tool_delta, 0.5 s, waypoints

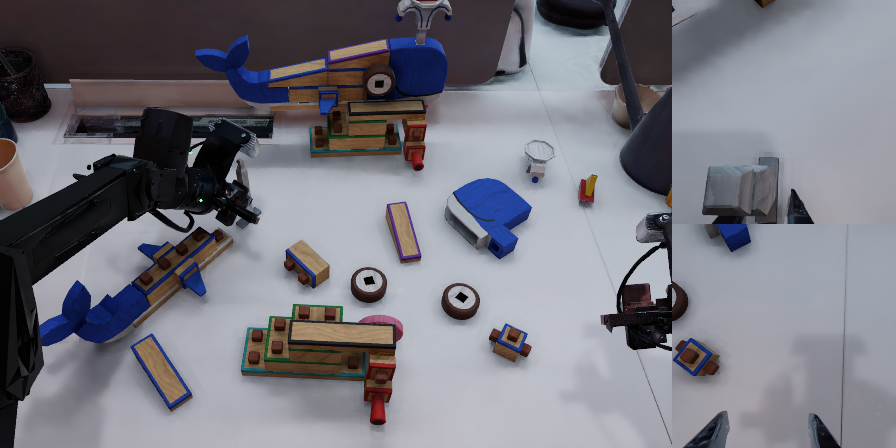R 341 540 333, -6 82 57, 100 0 9, 39. L -134 643 589, 44 71 56, 79 -1 -61, 21. Camera 707, 1 77 64, 100 -1 0

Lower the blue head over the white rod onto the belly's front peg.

R500500500500500500499 L505497467501502501499
